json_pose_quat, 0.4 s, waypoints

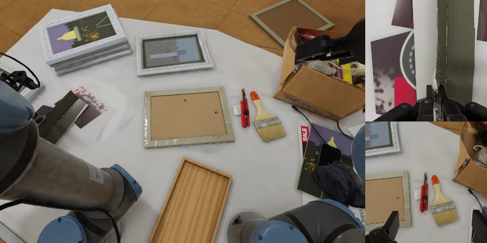R 374 -309 409, 48 0 -88, 1 -100 0, 88. L 378 531 78, -1 0 -100, -47 -88 1, 9. Camera 81 -27 719, 42 1 -91, 2 -100 0
{"right": {"position": [0.374, -0.309, 0.409], "rotation": [0.001, -0.968, -0.003, -0.250], "gripper": 0.088}, "left": {"position": [0.378, 0.531, 0.078], "rotation": [0.002, 0.971, -0.241, -0.003], "gripper": 0.009}}

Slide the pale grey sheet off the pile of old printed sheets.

{"left": {"position": [0.380, 0.536, 0.076], "rotation": [0.001, 0.970, -0.241, -0.003], "gripper": 0.040}}
